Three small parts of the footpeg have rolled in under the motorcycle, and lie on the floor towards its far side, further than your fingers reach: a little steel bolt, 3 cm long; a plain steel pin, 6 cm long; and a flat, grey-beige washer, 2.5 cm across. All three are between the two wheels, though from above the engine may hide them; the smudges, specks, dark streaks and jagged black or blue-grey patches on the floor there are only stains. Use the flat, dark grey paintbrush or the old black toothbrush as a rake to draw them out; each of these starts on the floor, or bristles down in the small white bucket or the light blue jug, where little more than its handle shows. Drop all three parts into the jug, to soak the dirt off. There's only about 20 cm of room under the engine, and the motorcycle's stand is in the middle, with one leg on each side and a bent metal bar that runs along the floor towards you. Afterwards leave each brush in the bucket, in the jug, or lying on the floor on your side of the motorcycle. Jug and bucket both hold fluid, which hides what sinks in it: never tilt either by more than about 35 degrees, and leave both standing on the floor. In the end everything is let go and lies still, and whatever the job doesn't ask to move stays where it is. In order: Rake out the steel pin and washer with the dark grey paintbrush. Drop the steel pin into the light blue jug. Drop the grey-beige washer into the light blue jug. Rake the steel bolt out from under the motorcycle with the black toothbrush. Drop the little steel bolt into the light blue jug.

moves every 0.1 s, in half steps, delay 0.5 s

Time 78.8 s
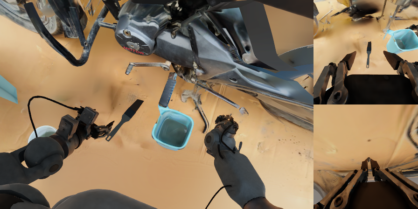C570 R580802344534577554416499555010e572695231 L456744331538572558584499446079e361650239

hold
hold
R488470483
R477440469500496500491
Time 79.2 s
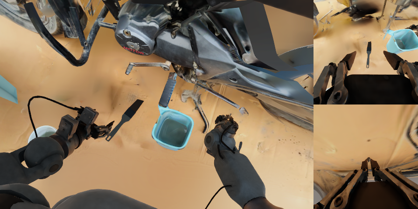C570 R580802345534577555416499554010e573695230 L456744331538572558584499446079e361650239

R450412457503484503491
R434396451503476503491
R423392443503472503491
R418390445504470505491
R416392446502470504491
R412394448501470502491
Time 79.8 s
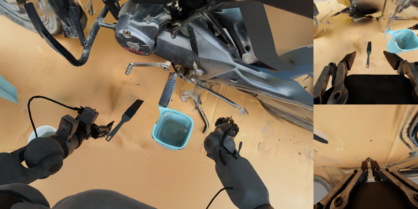C570 R578795339534577554415501552010e578694224 L456744331538572558584499446079e361650239

R398402459502466504491
R389412465502462504491
R376434484502462504491
R368450499501462502491
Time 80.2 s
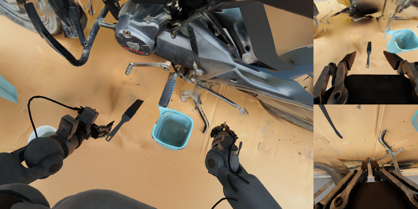C570 R566775327523577560406500535010e590689209 L456744331538572558584499446079e361650239

R377486515499470503491
R395514522499478503491
R414542524498484501491e467520563
R421556525497488499491e466516566
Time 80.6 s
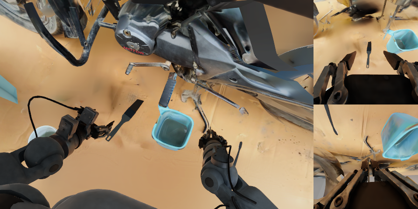C570 R547759319507578562401500511010e596684204 L456744331538572558584499446079e361650239

R457536517499494498491
R488512508
R506498504
R502496505
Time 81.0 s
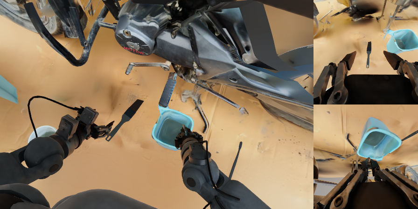C570 R523758321494578562400499492010e591687212 L456744331538572558584499446079e361650239

R502496505
R502496504
R502498504
hold
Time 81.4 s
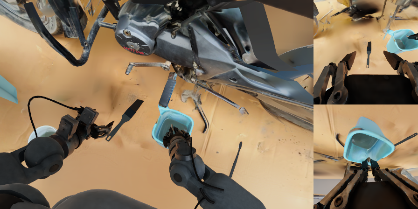C570 R515764323491579560401499487010e588689219 L456744331538572558584499446079e361650239

hold
R501516502
R502534504
R500546500
R497546499
R497530497498500501517
R496514495498500501517
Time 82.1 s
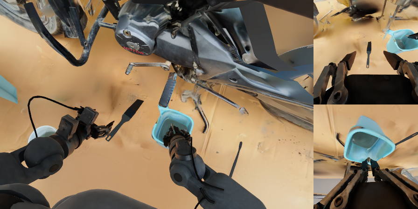C570 R516764324492579561401499488010e588689219 L456744331538572558584499446079e361650239

R494504496500498500514e503496507
R494504496e503496507
R498504496
hold
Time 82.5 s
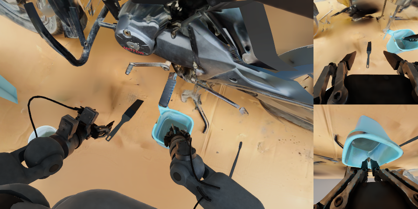C570 R516771325492579561401499488010e587690220 L456744331538572558584499446079e361650239

hold
hold
hold
hold
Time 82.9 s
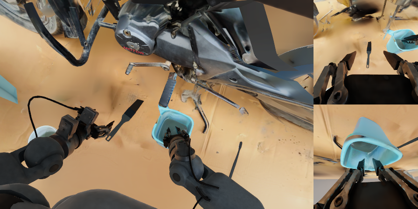C570 R516772325491579561401499487025e587689221 L456744331538572558584499446079e361650239

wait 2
R500452496500500500508
R502408490500502500508
R510384478505502502526
R520394458506502504522
R537426428505504502540e561456446
R540440415505504502530e562448434
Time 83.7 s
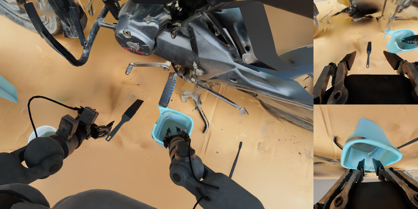C570 R516771324492579561401499487026e588689220 L456744331538572558584499446079e361650239

R522470442503500501520
R498486481503500501506
R493496499
R495498498
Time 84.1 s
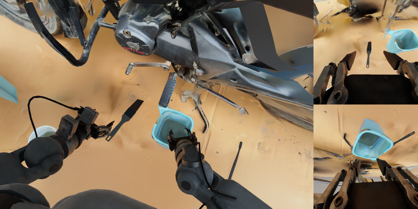C570 R521753317493578562401500490055e594685214 L456744331538572558584499446079e361650239

R495498498
R495498498
R497498499
hold
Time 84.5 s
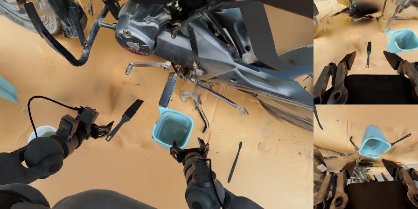C570 R526748308494577564400500491079e601679207 L456744331538572558584499446079e361650239

hold
hold
hold
hold
hold
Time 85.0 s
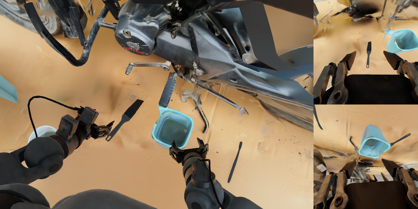C570 R525747308494577564400500491080e601679207 L456744331538572558584499446079e361650239

hold
hold
hold
hold
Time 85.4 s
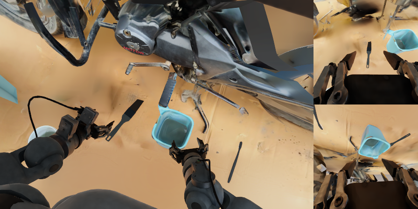C570 R525747308494576564400499491080e601679207 L456744331538572558584499446079e361650239

hold
hold
hold
hold
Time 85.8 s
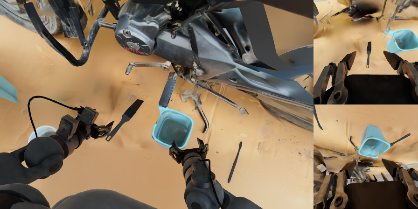C570 R525747308494577564400499491080e601679207 L456744331538572558584499446079e361650239

done
